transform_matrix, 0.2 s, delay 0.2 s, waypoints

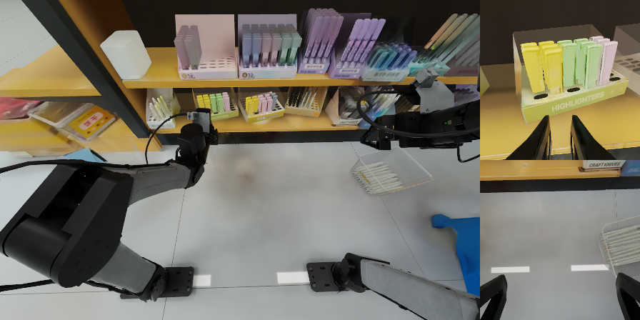R 281 -319 196, 50 -1 -86, 0 -100 1, 98. L 490 148 60, 99 -5 -13, -6 -100 -3, 20. Camera 51 35 468, 55 -2 -84, -3 -100 0
right matrix: 0.864 -0.004 0.503 0.281 0.002 -1.000 -0.013 -0.319 0.503 0.012 -0.864 0.196; gripper: 0.098
left matrix: 0.129 -0.060 0.990 0.490 -0.041 -0.998 -0.055 0.148 0.991 -0.034 -0.131 0.060; gripper: 0.020

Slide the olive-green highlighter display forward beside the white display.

left matrix: 0.085 0.046 0.995 0.504 -0.011 -0.999 0.047 0.046 0.996 -0.015 -0.085 0.056; gripper: 0.021
